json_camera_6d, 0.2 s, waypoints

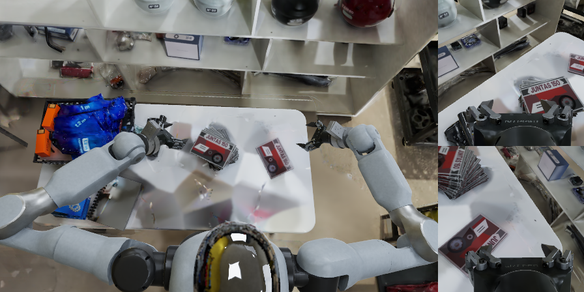R 346 -48 1285, -46 -9 88, 47 -87 16, 90. L -153 -56 1195, 43 -23 88, 73 66 -19, 87. Camera 1333, 1 -34 -94
{"right": {"position": [0.346, -0.048, 1.285], "rotation": [-0.749, -0.490, -0.446, 0.474, -0.867, 0.157], "gripper": 0.090}, "left": {"position": [-0.153, -0.056, 1.195], "rotation": [0.534, -0.719, -0.444, 0.731, 0.657, -0.185], "gripper": 0.087}}

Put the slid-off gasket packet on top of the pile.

{"right": {"position": [0.344, -0.044, 1.287], "rotation": [-0.788, -0.431, -0.440, 0.400, -0.901, 0.167], "gripper": 0.084}, "left": {"position": [-0.125, -0.046, 1.203], "rotation": [0.559, -0.704, -0.439, 0.705, 0.682, -0.195], "gripper": 0.087}}
